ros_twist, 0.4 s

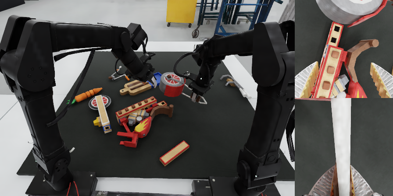R 350 -190 97, 7 9 -99, 74 -67 -1, 13. L 342 22 184, 20 -46 -87, -64 -73 24, 60. Camera -195 -3 566, 75 4 -66, 4 -100 -1

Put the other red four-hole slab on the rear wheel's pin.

right_twist: {linear: {x: 0.003, y: -0.007, z: -0.002}, angular: {x: -0.03, y: 0.01, z: 0.06}}
right_gripper: {position: 0.000}
left_twist: {linear: {x: 0.000, y: 0.000, z: 0.000}, angular: {x: -0.01, y: -0.01, z: 0.00}}
left_gripper: {position: 0.060}
